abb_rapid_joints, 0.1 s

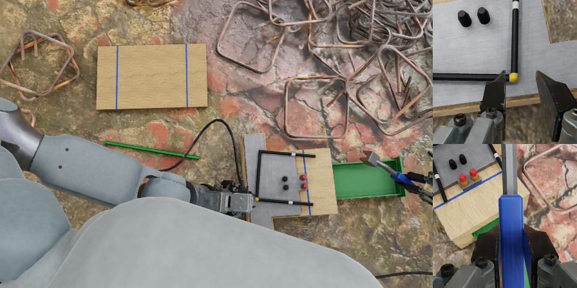R joints 31 4 -106 90 41 20 -50, 321 -346 267, 11 66 -74, 99 -16 0, 16. L joints 32 -43 73 -116 -31 28 -17, 181 -52 154, 22 -61 -76, -97 -24 -9, 24. Camera 108 20 1174, 18 6 -98, 31 -95 0
T_ROB_R: MoveAbsJ [31.0,4.4,-105.6,89.8,41.2,19.8,-49.8], vmax, fine, tool0;
T_ROB_R: g_MoveTo 16.0;
T_ROB_L: MoveAbsJ [31.6,-43.5,73.1,-116.5,-31.4,27.6,-17.4], vmax, fine, tool0;
T_ROB_L: g_MoveTo 24.4;

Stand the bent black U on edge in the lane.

T_ROB_R: g_MoveTo 0.0;
T_ROB_L: MoveAbsJ [31.9,-46.4,72.7,-113.0,-31.8,27.0,-17.1], vmax, fine, tool0;
T_ROB_L: g_MoveTo 19.1;
